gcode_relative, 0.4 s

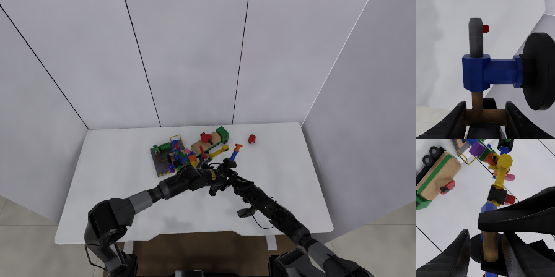R 264 -116 249, 73 63 -28, -31 66 68, 29. L 271 -106 252, 32 -65 -69, 60 -42 68, 34. Camera -105 -28 1071, 56 1 -83, 2 -100 -1

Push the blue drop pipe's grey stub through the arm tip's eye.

T1 G91 G1 X1.0 Y0.2 Z-3.9 A0.0 B0.0 C0.0 S28.4
T2 G91 G1 X0.0 Y0.0 Z0.0 A0.0 B0.0 C0.0 S0.0
